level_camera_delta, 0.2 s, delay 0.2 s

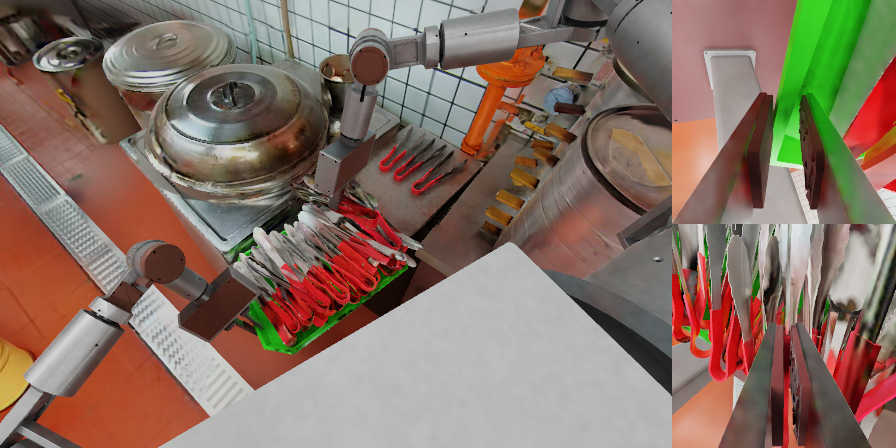R -1 562 448, -19 97 -18, 51 26 82, 3. L -190 766 234, 53 83 -17, 72 -33 62, 12. Base. Head -30 56. Camera 764, 0 82 57, 100 0 0

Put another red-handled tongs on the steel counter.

R555501592511505494497 L500500500500500500488 B500500500
